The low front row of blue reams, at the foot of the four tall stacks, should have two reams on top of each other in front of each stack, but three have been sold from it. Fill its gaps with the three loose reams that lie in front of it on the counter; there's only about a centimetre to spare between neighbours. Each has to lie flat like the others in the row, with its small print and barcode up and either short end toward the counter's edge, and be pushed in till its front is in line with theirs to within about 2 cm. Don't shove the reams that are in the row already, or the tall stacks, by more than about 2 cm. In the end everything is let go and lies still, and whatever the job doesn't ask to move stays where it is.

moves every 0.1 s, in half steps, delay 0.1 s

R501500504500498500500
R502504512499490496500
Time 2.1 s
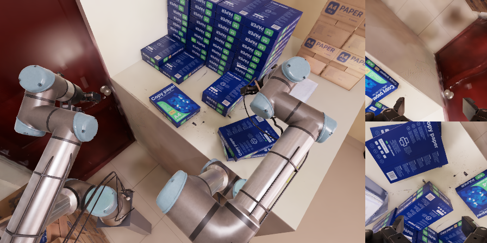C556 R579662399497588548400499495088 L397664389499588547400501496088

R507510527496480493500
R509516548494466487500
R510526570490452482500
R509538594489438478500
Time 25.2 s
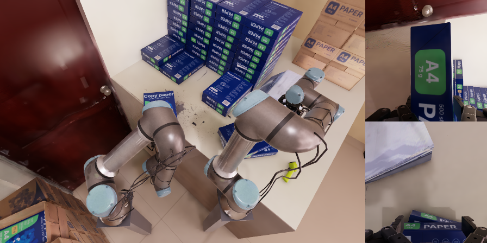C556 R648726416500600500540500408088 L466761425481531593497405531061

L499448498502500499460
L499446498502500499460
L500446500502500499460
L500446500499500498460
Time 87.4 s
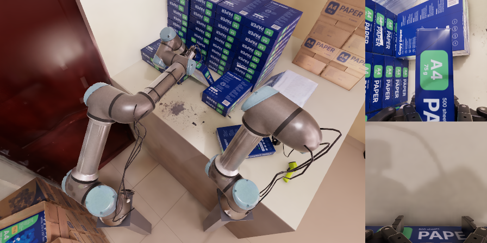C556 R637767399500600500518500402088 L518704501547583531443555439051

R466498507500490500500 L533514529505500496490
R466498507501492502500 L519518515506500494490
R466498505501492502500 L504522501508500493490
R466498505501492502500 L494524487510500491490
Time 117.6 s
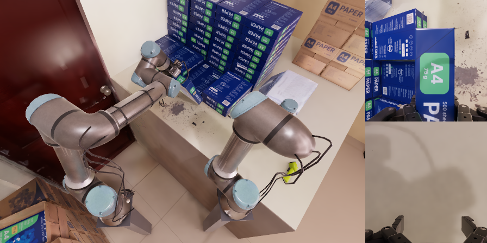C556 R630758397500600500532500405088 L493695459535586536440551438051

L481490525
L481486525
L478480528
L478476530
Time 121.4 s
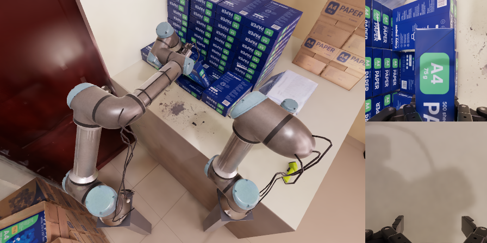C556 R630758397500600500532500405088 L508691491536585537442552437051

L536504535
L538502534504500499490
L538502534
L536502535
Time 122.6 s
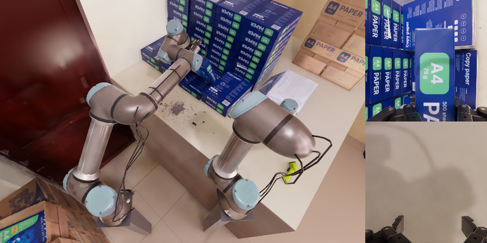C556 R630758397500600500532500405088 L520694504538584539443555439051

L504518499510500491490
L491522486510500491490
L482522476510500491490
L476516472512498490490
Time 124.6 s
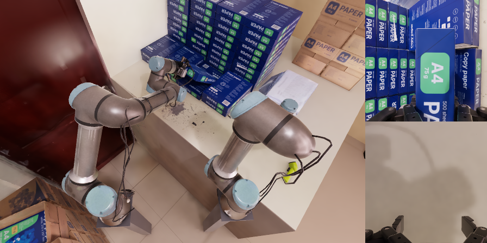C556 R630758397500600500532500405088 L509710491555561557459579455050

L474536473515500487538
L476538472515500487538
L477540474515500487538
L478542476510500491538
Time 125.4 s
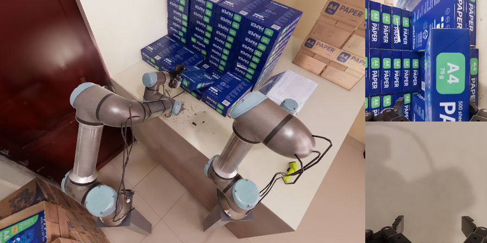C556 R630758397500600500532500405088 L504717486560550563466587464088

L492560488
L495560491
L496560493
L498560494
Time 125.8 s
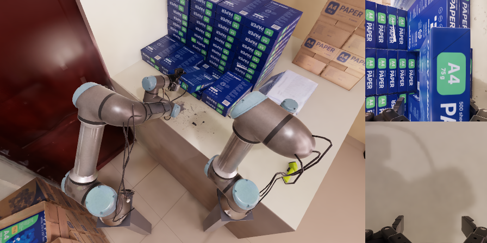C556 R630758397500600500532500405088 L503722485560550563466587464088

L502560499
L505560503
L508558506
L514552512
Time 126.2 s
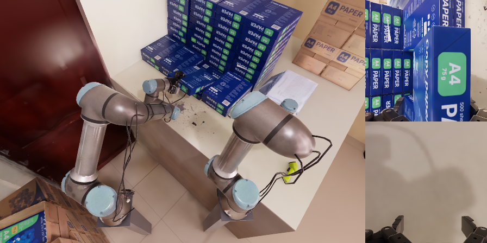C556 R630758397500600500532500405088 L503730485560550562466587464088

L521546519
L524542522
L529536524
L530532528
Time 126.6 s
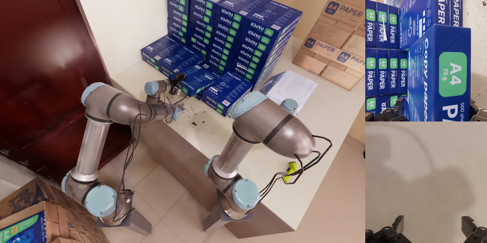C556 R630758397500600500532500405088 L505734488560550562466587464088

L533530529
L533528529
L533528529
L533528529
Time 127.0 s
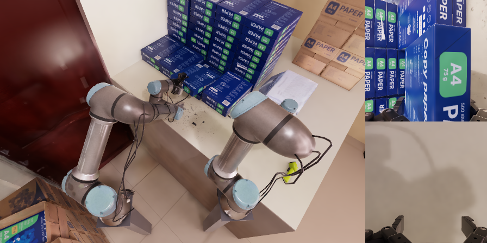C556 R630758397500600500532500405088 L509736491560550563466587464088

L533528531
L533526531
L533526531
L533526529
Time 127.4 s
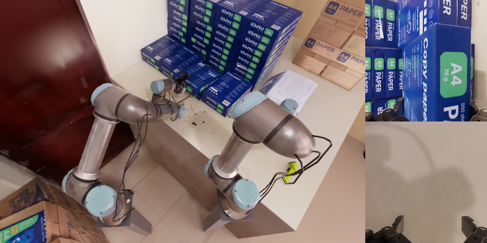C556 R630758397500600500532500405088 L512738495560550563466587464088

L534526529
L534526529
L535526531
L535528531
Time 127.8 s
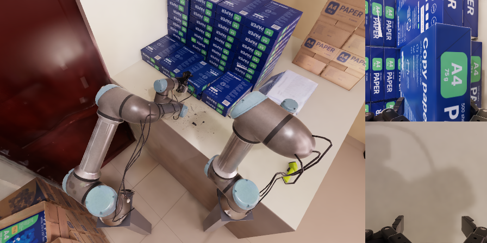C556 R630758397500600500532500405088 L516740499560550563466587464088

L533528531
L529524524
L523522520
L523516518
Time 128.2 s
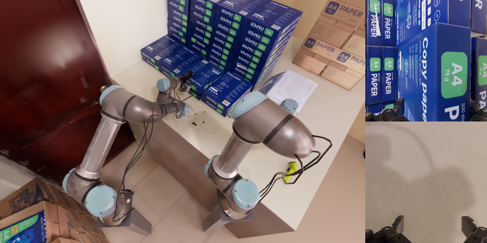C556 R630758397500600500532500405088 L520743503560550563466587464088

L523514520
L523510518
L520510517
L513510508
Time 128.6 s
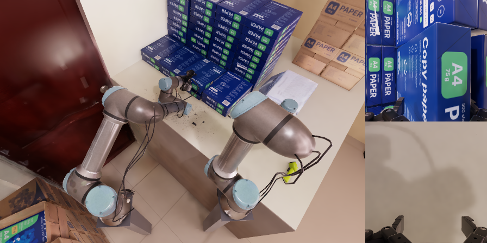C556 R630758397500600500532500405088 L523743506560550562466587464088

L504510501
L498508492
L491508486
L488508481
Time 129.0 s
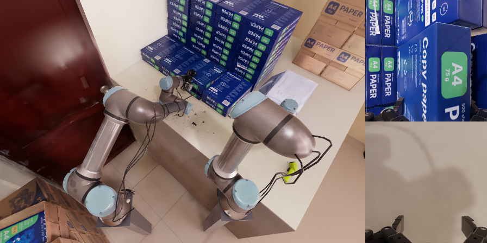C556 R630758397500600500532500405088 L523744507560550562466587464088

L485504480
L485500480
L483500478
L479498475
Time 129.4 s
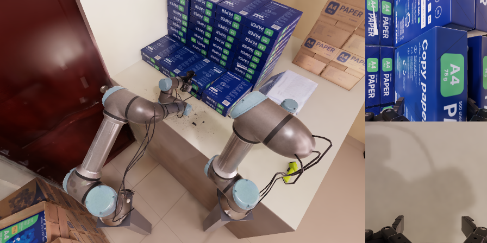C556 R630758397500600500532500405088 L522744504560550562466586463088

L476496472
L474496471
L475496474
L481496479
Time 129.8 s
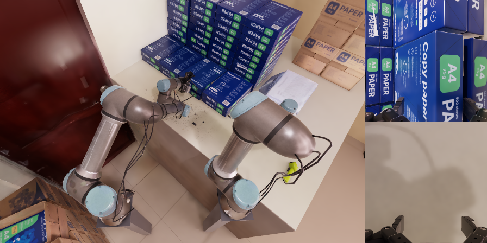C556 R630758397500600500532500405088 L519743501560550563466587464088

L484506484
L484500482
L480494477
L476488472
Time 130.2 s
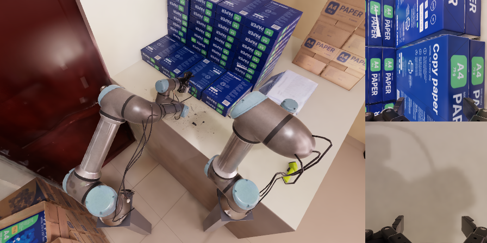C556 R630758397500600500532500405088 L518742500560550563466587464088

L473484469
L471482467
L471482467
L477488474
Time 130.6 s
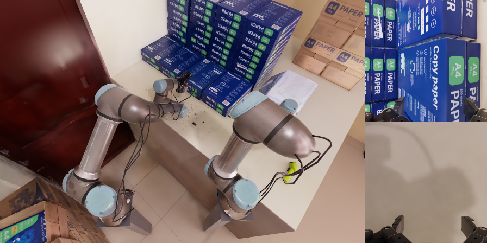C556 R630758397500600500532500405088 L514739496560550563466587464088

L484496482
L489502487
L493506492
L494508494
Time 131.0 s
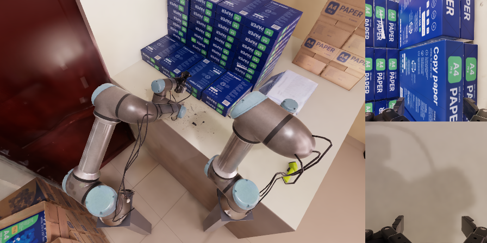C556 R630758397500600500532500405088 L513737495560550563466587464088

L496510495
L497510497
L497508497
L497506499
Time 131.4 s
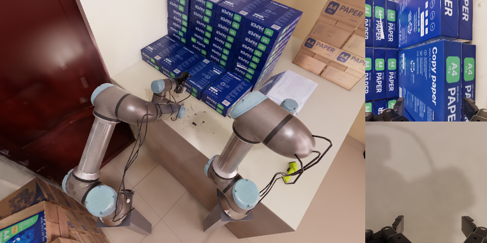C556 R630758397500600500532500405088 L512738494560550562466586463088

hold
hold
hold
hold
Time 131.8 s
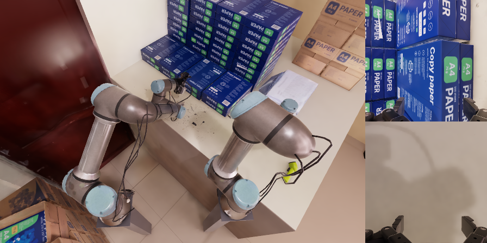C556 R630758397500600500532500405088 L512738494560551562465586463088

hold
L487478487
L453436452
L421398416
L411392405
L428414420
L453444444
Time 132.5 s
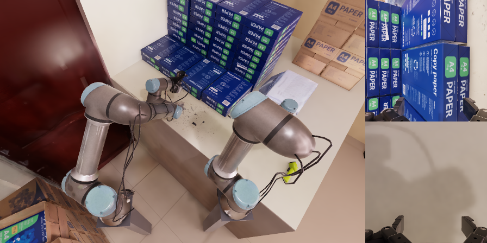C556 R630758397500600500532500405088 L503727485560551562465586463088

L473470467
L488486483
L495494491
L499498496
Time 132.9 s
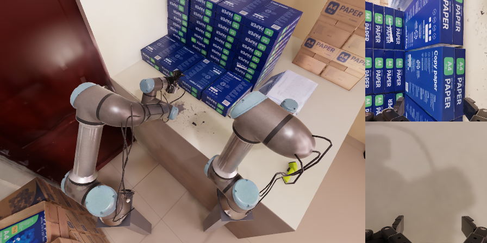C556 R630758397500600500532500405088 L500724482560551562465586463088

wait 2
L503502503
L503502503
L503502503
L501502504
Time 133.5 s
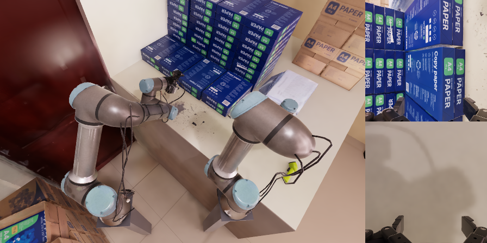C556 R630758397500600500532500405088 L500723481560550562466586463088

L501504502
hold
hold
hold
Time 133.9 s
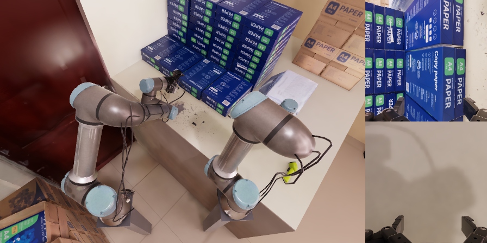C556 R630758397500600500532500405088 L500723481560550562466586463088

hold
hold
hold
hold
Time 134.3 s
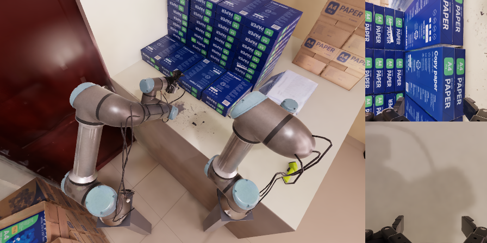C556 R630758397500600500532500405088 L500723481560551562466586463088

hold
hold
hold
hold
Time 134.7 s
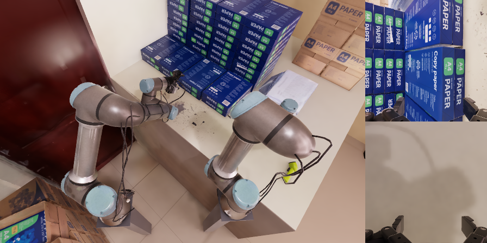C556 R630758397500600500532500405088 L500724481560551562465586463088

hold
hold
hold
hold
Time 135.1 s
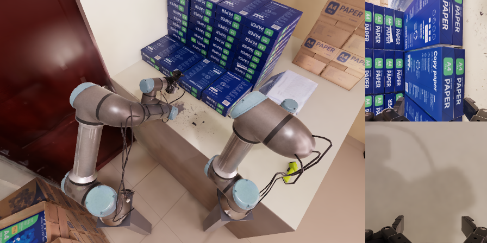C556 R630758397500600500532500405088 L500724481560551562465586463088

done
